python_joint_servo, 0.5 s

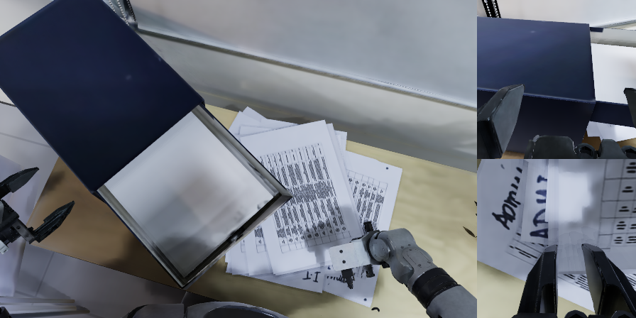R joints -82 -87 103 -19 13 4 46, 212 -203 47, 1 15 -99, 90 43 8, 19. L joints 58 70 94 11 -68 32 -79, 165 352 315, 84 -47 -26, -49 -87 1, 81. Camera 73 23 957, 30 7 -95, 21 -98 0
right.servo_j([-1.438, -1.525, 1.793, -0.329, 0.226, 0.070, 0.802])
right.gripper.move(0.019)
left.servo_j([1.015, 1.222, 1.634, 0.193, -1.186, 0.565, -1.378])
left.gripper.move(0.081)

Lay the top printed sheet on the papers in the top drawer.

right.servo_j([-1.389, -1.400, 1.813, -0.220, 0.237, 0.080, 0.795])
right.gripper.move(0.018)
